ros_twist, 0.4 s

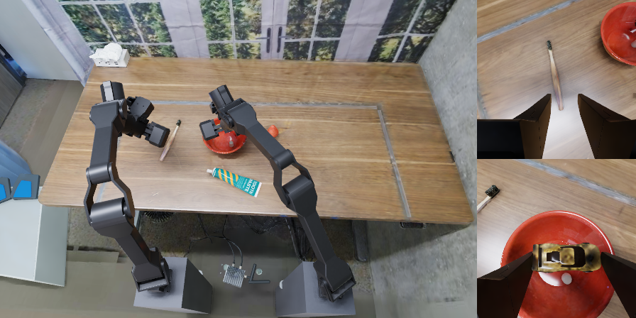R 504 78 102, 49 21 -84, 41 -91 1, 66. L 433 309 167, 45 -21 -87, -43 -90 0, 28. Camera -96 2 934, 49 3 -87, 3 -100 -1

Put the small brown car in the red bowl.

right_twist: {linear: {x: 0.016, y: 0.015, z: -0.142}, angular: {x: -0.04, y: 0.06, z: 0.18}}
right_gripper: {position: 0.025}
left_twist: {linear: {x: 0.000, y: 0.000, z: 0.000}, angular: {x: 0.00, y: 0.00, z: 0.00}}
left_gripper: {position: 0.029}
